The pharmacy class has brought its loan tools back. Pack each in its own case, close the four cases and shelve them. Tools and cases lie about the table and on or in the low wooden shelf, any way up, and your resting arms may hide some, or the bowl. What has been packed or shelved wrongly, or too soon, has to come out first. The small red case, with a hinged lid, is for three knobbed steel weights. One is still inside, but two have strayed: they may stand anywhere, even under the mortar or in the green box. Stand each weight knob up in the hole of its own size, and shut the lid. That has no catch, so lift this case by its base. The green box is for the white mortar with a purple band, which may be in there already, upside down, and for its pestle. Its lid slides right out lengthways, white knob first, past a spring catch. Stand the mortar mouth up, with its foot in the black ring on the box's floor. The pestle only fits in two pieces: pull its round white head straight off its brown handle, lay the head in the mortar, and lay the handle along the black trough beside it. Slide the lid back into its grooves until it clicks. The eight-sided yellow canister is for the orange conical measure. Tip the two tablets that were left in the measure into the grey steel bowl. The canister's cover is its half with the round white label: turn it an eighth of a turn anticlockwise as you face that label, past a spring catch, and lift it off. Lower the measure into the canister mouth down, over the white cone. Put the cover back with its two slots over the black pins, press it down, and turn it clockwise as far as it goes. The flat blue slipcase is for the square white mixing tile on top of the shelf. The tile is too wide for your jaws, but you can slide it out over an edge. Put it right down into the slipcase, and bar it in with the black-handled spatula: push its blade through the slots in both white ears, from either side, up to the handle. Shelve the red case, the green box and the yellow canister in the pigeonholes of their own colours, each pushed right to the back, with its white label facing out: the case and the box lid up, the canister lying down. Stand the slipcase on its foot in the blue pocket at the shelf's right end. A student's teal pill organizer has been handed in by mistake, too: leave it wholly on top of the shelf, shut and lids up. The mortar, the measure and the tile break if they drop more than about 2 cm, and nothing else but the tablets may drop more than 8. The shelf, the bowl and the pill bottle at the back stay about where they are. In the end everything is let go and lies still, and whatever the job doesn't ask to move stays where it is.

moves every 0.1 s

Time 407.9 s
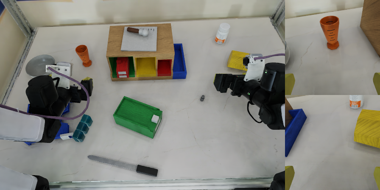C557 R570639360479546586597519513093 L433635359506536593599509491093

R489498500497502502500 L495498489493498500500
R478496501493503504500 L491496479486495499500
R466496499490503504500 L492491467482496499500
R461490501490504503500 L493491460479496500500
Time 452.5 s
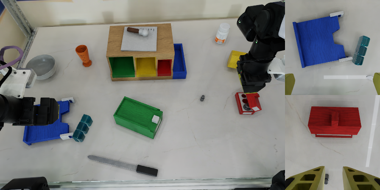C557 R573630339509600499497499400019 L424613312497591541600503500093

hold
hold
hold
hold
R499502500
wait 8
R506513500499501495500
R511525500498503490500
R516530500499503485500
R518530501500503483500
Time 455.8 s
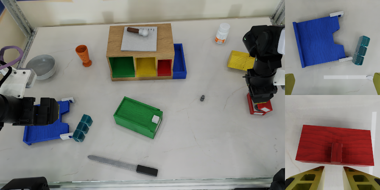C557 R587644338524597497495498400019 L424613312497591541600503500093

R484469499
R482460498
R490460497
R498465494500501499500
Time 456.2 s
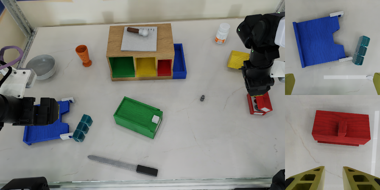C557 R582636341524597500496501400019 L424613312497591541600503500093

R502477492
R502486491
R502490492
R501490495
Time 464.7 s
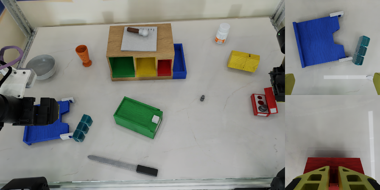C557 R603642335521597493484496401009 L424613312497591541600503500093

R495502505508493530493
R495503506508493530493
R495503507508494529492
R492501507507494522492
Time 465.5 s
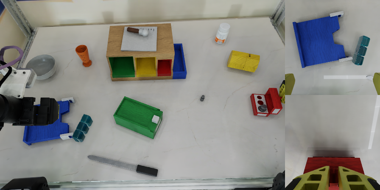C557 R607644335478598500486497401009 L424613312497591541600503500093

R494501506506497513492
R495501506505498512492
R494500506505498509492
R493500506504498507492
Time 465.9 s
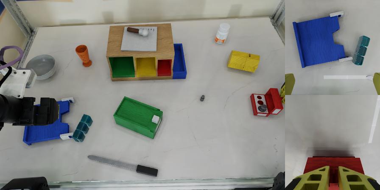C557 R607645335472596501485497401009 L424613312497591541600503500093

R493500506504497505492
R493499506504497505492
R494499506504498505492
R495499505504498504492
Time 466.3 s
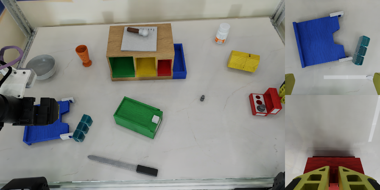C557 R606645335469595502487498401009 L424613312497591541600503500093

R497499504503499502492
R498498503
R499498503
R500498503
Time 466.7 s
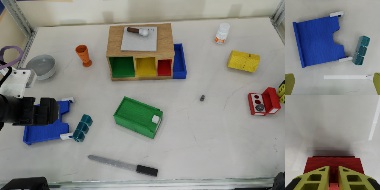C557 R605645336467594503488499401009 L424613312497591541600503500093

R500498502
R501499502
R501499502
R501499501
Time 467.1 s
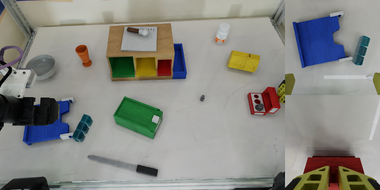C557 R605645336467594503488499401009 L424613312497591541600503500093

hold
hold
hold
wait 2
R500499499500500500522
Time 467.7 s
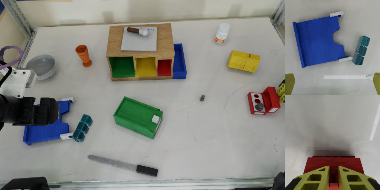C557 R605645336467594504488500401011 L424613312497591541600503500093

R500499499500500500522
R500499499500500500517
hold
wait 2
R502487498
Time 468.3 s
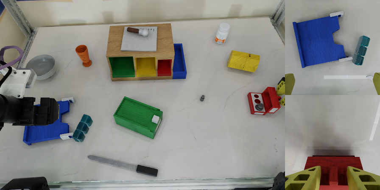C557 R605645336467594504488500401029 L424613312497591541600503500093

R504476497501500499500
R505463496
R506453496499501499500
R490460497495497496500
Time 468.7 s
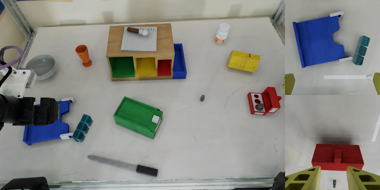C557 R607637337469595507487504401029 L424613312497591541600503500093

R473472495491493494500
R470486492489493494500
R465493494489493492525
R468496496491494488525
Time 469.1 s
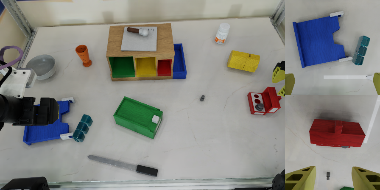C557 R597632338472596501497500400041 L424613312497591541600503500093

R470496497493493486513
R466497498495492485500
R467499497495493484500
R470501497496494484500
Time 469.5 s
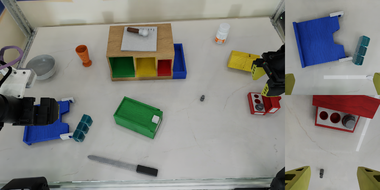C557 R582631339485599494511496401053 L424613312497591541600503500093

R469502498498493484500
R469502500500493483500
R470502502501493483500
R469502504503493483500
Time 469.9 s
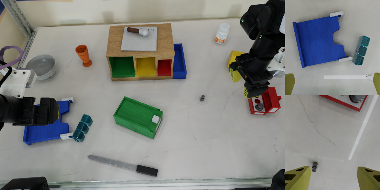C557 R568631338498600493524493403053 L424613312497591541600503500093

R469502508505493483500
R469502511507493484500
R467503515509493485500
R467505517509493486500
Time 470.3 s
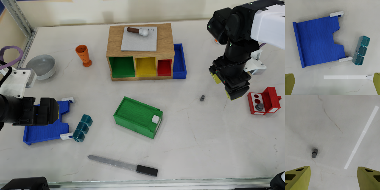C557 R555630338510600498535495407053 L424613312497591541600503500093

R469506517509493486500
R481505517508496489500
R485506516508497490500
R487507516508498491500
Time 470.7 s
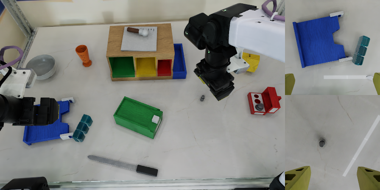C557 R547631339516599505542498410053 L424613312497591541600503500093

R485508516507497492500
R485508515506497493500
R492509515505499494500
R497511515505500495500
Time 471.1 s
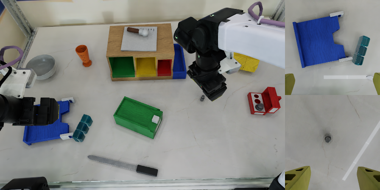C557 R543632340518598508546499411053 L424613312497591541600503500093

R499513514504500495500
R500513512503500495500
R502516509502500494500
R504518507501500494500
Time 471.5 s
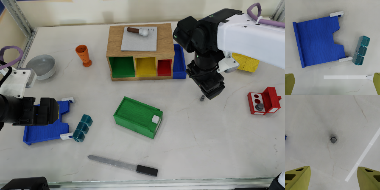C557 R543633342517598511546502411053 L424613312497591541600503500093

R506520505500500493500
R505518505500500494500
R505515506500501494500
R504513506501501494500
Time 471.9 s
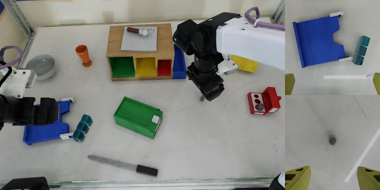C557 R543635342518598511546502411053 L424613312497591541600503500093

R504512506500500494500
R505512506500500494500
R505512505500500494500
R504509505500500495500
